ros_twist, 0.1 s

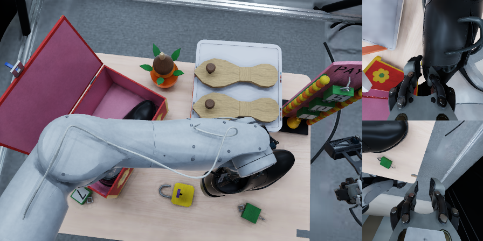R 283 -398 188, 0 0 -100, 34 -94 0, 29. L 318 -107 128, -5 4 -100, -86 -51 2, 5. Camera 230 0 943, 24 3 -97, 12 -99 0

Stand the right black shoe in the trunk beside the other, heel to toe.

right_twist: {linear: {x: 0.000, y: 0.000, z: 0.000}, angular: {x: 0.00, y: 0.00, z: 0.00}}
right_gripper: {position: 0.030}
left_twist: {linear: {x: 0.082, y: 0.041, z: 0.109}, angular: {x: -0.01, y: 0.17, z: -0.59}}
left_gripper: {position: 0.000}
